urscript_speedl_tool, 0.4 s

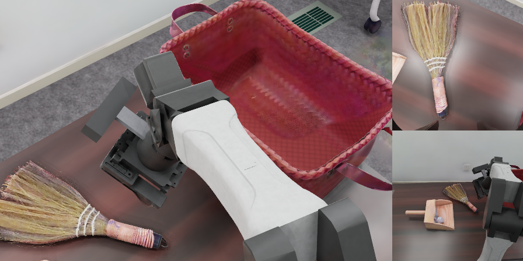R -59 654 420, -44 86 25, 43 -4 90, 57. Camera 777, 0 78 63, 100 0 0

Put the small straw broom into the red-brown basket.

speedl(in_tool([0.003, -0.002, 0.013, 0.13, -0.08, -0.24]), a=5)
rq_move(53)
